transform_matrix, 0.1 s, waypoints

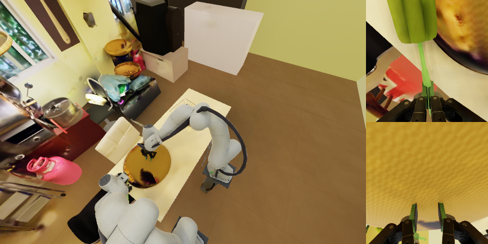R 529 -18 60, -11 41 -90, -96 -29 -2, 38. L 503 278 36, -8 5 -100, -65 -76 1, 5. Camera 63 148 1184, 31 -48 -82, -85 -53 0
right matrix: 0.272 -0.956 -0.110 0.529 -0.862 -0.293 0.413 -0.018 -0.427 -0.017 -0.904 0.060; gripper: 0.038
left matrix: 0.756 -0.650 -0.076 0.503 -0.648 -0.760 0.048 0.278 -0.089 0.013 -0.996 0.036; gripper: 0.005

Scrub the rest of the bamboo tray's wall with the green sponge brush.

right matrix: 0.287 -0.950 -0.127 0.513 -0.868 -0.314 0.385 -0.029 -0.405 0.000 -0.914 0.037
left matrix: 0.880 -0.472 -0.052 0.466 -0.471 -0.882 0.029 0.246 -0.059 -0.001 -0.998 0.046; gripper: 0.000
